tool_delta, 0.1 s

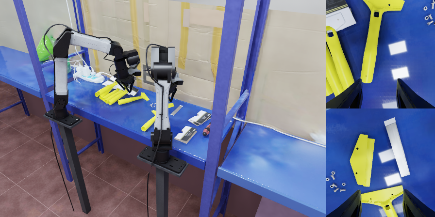R 25 664 1153, 11 99 9, 64 0 -77, 51. L -197 644 1214, 11 98 17, 70 4 -71, 44. Camera 749, 0 54 84, 100 0 0

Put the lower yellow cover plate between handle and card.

R511463530498493513496 L509475520491504519503
